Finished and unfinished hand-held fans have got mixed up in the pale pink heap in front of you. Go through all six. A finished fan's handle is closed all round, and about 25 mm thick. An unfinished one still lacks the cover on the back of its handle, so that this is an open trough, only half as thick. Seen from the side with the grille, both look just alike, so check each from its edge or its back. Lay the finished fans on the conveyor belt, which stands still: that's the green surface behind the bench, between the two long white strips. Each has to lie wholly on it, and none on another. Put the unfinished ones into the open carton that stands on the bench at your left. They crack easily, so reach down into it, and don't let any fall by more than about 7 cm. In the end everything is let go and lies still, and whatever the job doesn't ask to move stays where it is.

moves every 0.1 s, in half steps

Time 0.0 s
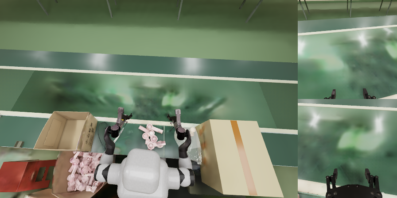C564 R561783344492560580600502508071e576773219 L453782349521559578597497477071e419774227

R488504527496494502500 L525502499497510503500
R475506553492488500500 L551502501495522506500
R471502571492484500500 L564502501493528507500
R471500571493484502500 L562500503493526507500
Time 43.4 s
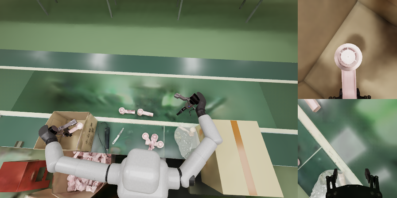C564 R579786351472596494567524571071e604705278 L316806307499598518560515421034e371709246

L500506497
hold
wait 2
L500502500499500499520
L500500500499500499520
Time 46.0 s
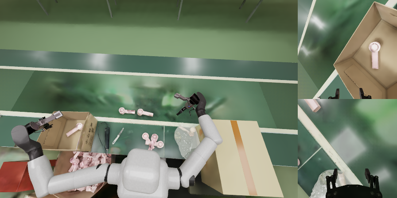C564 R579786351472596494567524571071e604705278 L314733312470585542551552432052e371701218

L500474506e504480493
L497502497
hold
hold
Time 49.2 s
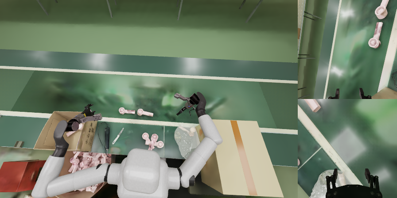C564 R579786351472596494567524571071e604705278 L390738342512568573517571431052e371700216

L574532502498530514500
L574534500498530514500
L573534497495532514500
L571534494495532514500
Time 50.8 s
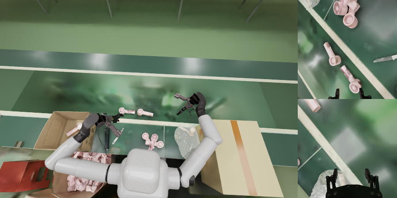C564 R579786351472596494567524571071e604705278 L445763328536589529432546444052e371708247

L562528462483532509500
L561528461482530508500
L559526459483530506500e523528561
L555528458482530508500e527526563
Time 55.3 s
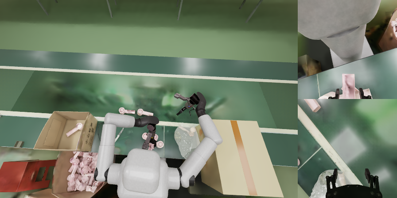C564 R579786351472596494567524571071e604705278 L509799277497586449406515530052e444701305

L498512490
L498512490
L500514489
L500514489
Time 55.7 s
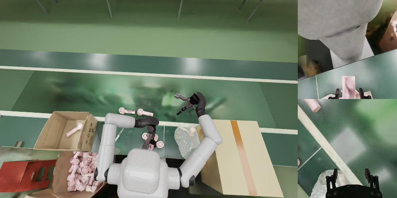C564 R579786351472596494567524571071e604705278 L509801276497586449406515530052e444703305

L500510492
L498506496500502500460e494514500
L500502497500502500460e494512500
L503500497499500499460
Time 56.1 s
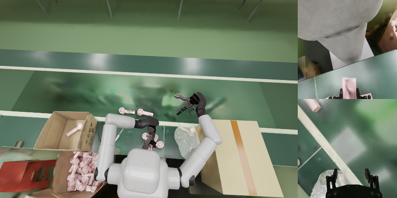C564 R579786351472596494567524571071e604705278 L509803275496586449406514531033e444704305

L501500499499498499469
L500500500500498500469
L500500500500500500469
hold
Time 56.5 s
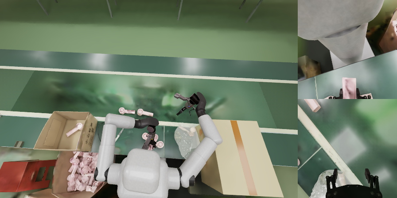C564 R579786351472596494567524571071e604705278 L509802275497586448406515531033e443704305

hold
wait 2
L500468500
L500436500
L514428523510490493490
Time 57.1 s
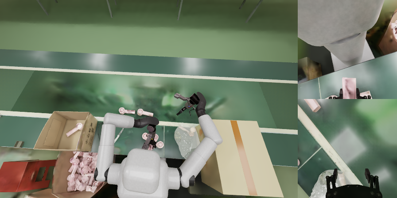C564 R579786351472596494567524571071e604705278 L509795275498586449406515530033e442700305

L526436543515482487490
L532460557519476482490
L537482561520472481490
L534492561520470481490
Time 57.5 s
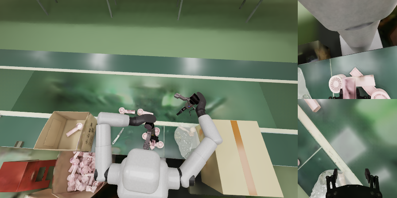C564 R579786351472596494567524571071e604705278 L516789286517591462404524515033e434694304

L535492559519470479490
L537492561519472479490
L535494562520472481490
L531494555519474482490
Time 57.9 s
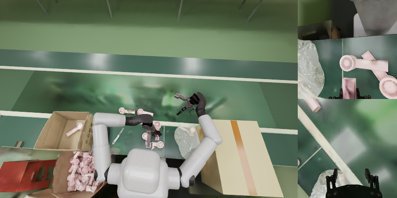C564 R579786351472596494567524571071e604705278 L523788297534592478406535502033e429694303

L526494543515478484490
L523496534511482488490e484516499
L512498519505490494490
L511498515504492493490
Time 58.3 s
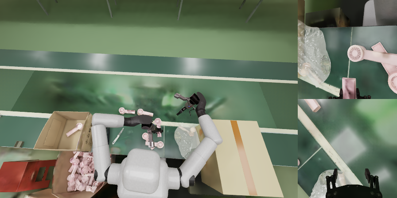C564 R579786351472596494567524571071e604705278 L528787305544589491410544493033e426696302

L511498518507490493490
L511498518505490494490
L509498514504494496490
L508498515504494496490
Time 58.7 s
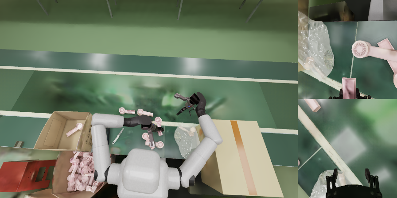C564 R579786351472596494567524571071e604705278 L530786308548588497412547490033e425697302

L508498515505494494490
L509498514505494494490
L506500511504494496490
L503500506
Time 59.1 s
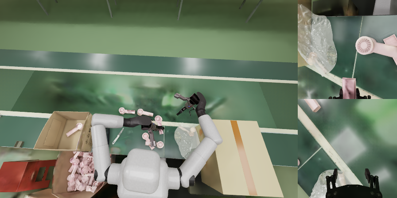C564 R579786351472596494567524571071e604705278 L531786311551586501414550488033e425698302

hold
hold
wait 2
L475486512500490500490
L450474522500480500490
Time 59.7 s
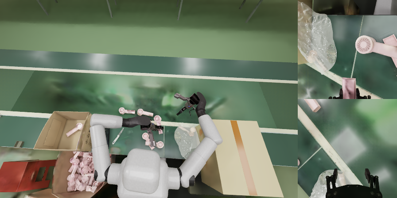C564 R579786351472596494567524571071e604705278 L528785312551586504415551484033e421697301

L439466528500478500490
L440464527500478500490
L440464527501478499490
L442466525501478499490
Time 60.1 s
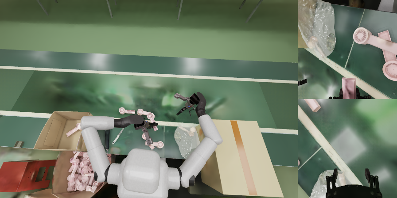C564 R579786351472596494567524571071e604705278 L516778317550586512419551471033e410694296

L440466527500478500490
L439464528500478500490
L440464527501478499490e445500463
L440464527501478499490e446504461
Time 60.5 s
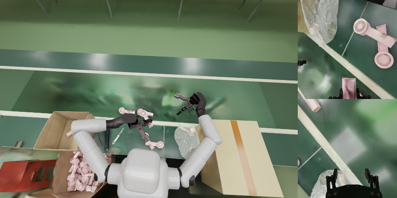C564 R579786351472596494567524571071e604705278 L503772323547586520424551459033e399692289

L440466527500478497490
L442466525499478499490
L440464527500476500490
L440462527501476499490
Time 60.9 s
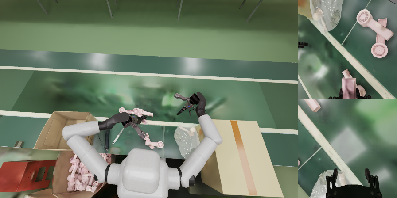C564 R579786351472596494567524571071e604705278 L491766328544586527433551447033e390692281

L440464527501478499490
L440466527501478499490
L440464527501478499490
L440464524501478499490
